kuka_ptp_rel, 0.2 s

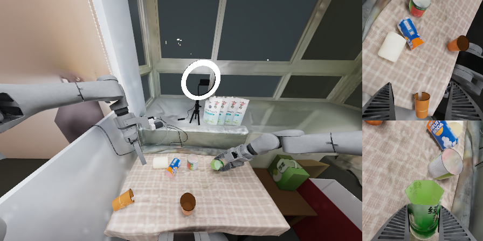R joints 69 -79 -154 -114 9 0 28, 475 -230 85, 30 41 -86, 86 27 43, 62. L joints -46 62 96 -108 -34 74 -78, 420 220 222, -21 -26 -94, -83 -46 31, 119. Base. Camera 37 24 668, 86 -2 -50, -1 -100 2

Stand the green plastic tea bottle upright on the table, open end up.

R: PTP_REL {A1 -0.66, A2 2.15, A3 -1.37, A4 7.29, A5 8.66, A6 8.66, A7 0.07}
R: GRIP(58.5)
